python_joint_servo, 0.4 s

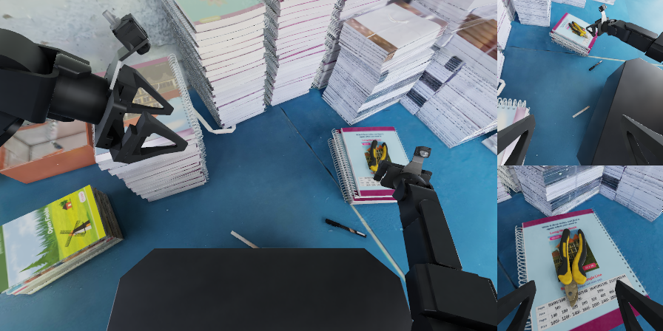R joints -2 13 -15 -70 -11 0 18, 550 -430 189, 80 -28 -53, -32 -95 2, 84. L joints 32 -55 -33 126 82 -9 -67, 434 142 524, 18 -69 -70, -89 -42 18, 89. Torso joints 317. Base. Camera 218 27 784, 49 0 -87, 0 -100 0
right.servo_j([-0.032, 0.231, -0.260, -1.226, -0.199, -0.001, 0.315])
right.gripper.move(0.084)
left.servo_j([0.565, -0.960, -0.583, 2.192, 1.438, -0.163, -1.170])
left.gripper.move(0.089)
torso.move(0.317)
base.move(0.000, 0.000, 0.000)

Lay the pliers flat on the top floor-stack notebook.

right.servo_j([-0.009, 0.212, -0.288, -1.283, -0.182, 0.011, 0.326])
right.gripper.move(0.085)
left.gripper.move(0.090)
